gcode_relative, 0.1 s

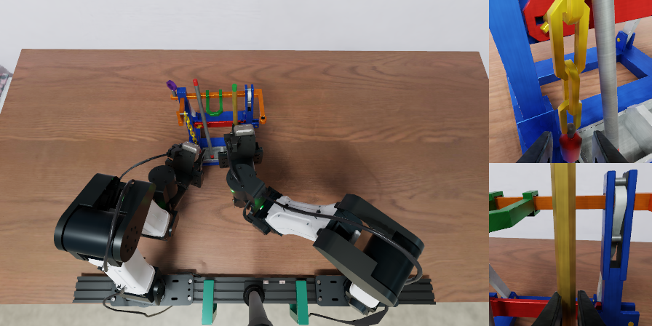R 375 49 172, 99 14 -9, 14 -99 -3, 11. L 359 158 56, 88 -34 -33, -36 -93 0, 27. Camera 60 34 796, 34 -1 -94, 0 -100 1

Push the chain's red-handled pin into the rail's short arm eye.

T1 G91 G1 X-0.2 Y0.1 Z-0.6 A0.0 B0.0 C0.0 S0.0
